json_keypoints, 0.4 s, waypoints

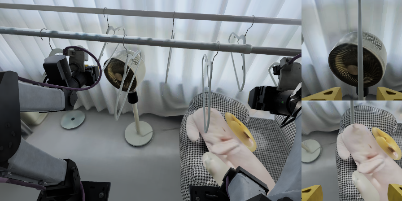R 223 -332 213, 73 -10 -67, -13 -99 0, 55. L 412 249 172, 97 -12 -23, -13 -99 -1, 28. Camera -113 -17 568, 67 4 -74, 4 -100 -1
{"right": {"points": [135.1, -320.9, 293.8, 228.0, -295.6, 213.1, 218.0, -369.4, 212.8]}, "left": {"points": [295.9, 263.3, 200.0, 408.7, 224.9, 172.1, 414.8, 272.9, 172.5]}}

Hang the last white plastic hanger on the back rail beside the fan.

{"right": {"points": [135.2, -320.8, 293.7, 228.0, -295.3, 212.9, 217.9, -369.6, 212.6]}, "left": {"points": [240.9, 268.8, 229.0, 341.8, 226.5, 172.1, 349.3, 283.0, 171.9]}}
